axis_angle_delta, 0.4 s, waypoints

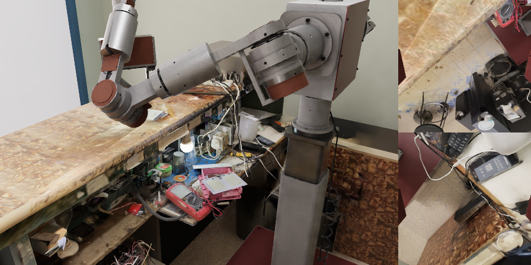R 314 -405 285, 1 4 -100, 65 -76 -2, 84. L 425 420 498, -6 1 -100, -66 -75 3, 84. Camera -296 1150 824, 50 -76 -42, -83 -55 0

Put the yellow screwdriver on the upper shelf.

right position: 3.0 8.6 -13.2; rotation: 0.46 -0.63 -0.62 19.2
left position: 0.0 0.0 0.0
